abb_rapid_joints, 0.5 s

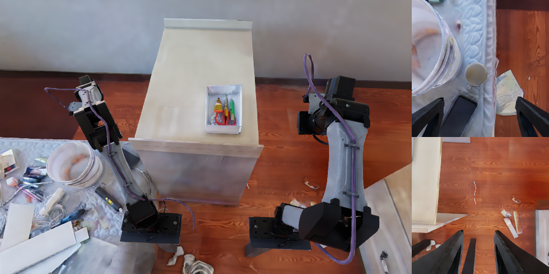R joints -14 70 78 -70 -6 -12, 275 -279 463, 48 -1 -88, -1 -100 1, 32. L joints 32 146 123 -53 -23 -55, 426 577 224, -2 46 -89, 100 1 -1, 73. Camera -163 28 1071, 53 2 -85, 4 -100 0
T_ROB_R: MoveAbsJ [-13.6,70.1,78.4,-69.8,-5.6,-11.9], vmax, fine, tool0;
T_ROB_R: g_MoveTo 31.6;
T_ROB_L: MoveAbsJ [32.2,145.5,123.2,-53.1,-23.5,-55.3], vmax, fine, tool0;
T_ROB_L: g_MoveTo 73.2;

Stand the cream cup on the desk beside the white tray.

T_ROB_R: g_MoveTo 32.3;
T_ROB_L: MoveAbsJ [33.1,155.3,123.0,-44.3,-24.9,-59.1], vmax, fine, tool0;
T_ROB_L: g_MoveTo 74.0;
